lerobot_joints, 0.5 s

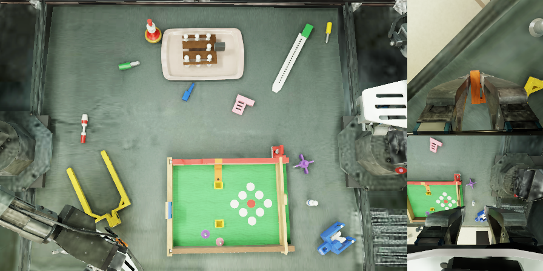R joints -1 -32 9 1 112 89, -2 -298 338, 0 1 -100, 1 -100 -1, 30. L joints -35 14 21 -17 57 107, -255 193 47, -19 16 -97, 68 74 -1, 12. Camera -116 -4 858, 18 -2 -98, 0 -100 2
{"right_j1.pos": -0.7, "right_j2.pos": -32.0, "right_j3.pos": 9.0, "right_j4.pos": 0.7, "right_j5.pos": 112.2, "right_j6.pos": 89.3, "right_grip.pos": 59, "left_j1.pos": -35.2, "left_j2.pos": 13.7, "left_j3.pos": 21.4, "left_j4.pos": -17.2, "left_j5.pos": 56.7, "left_j6.pos": 106.8, "left_grip.pos": 23}

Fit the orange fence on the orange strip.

{"right_j1.pos": -0.7, "right_j2.pos": -32.0, "right_j3.pos": 9.0, "right_j4.pos": 0.7, "right_j5.pos": 112.2, "right_j6.pos": 89.3, "right_grip.pos": 58, "left_j1.pos": -22.4, "left_j2.pos": 8.7, "left_j3.pos": 19.0, "left_j4.pos": -16.1, "left_j5.pos": 62.1, "left_j6.pos": 100.7, "left_grip.pos": 0}
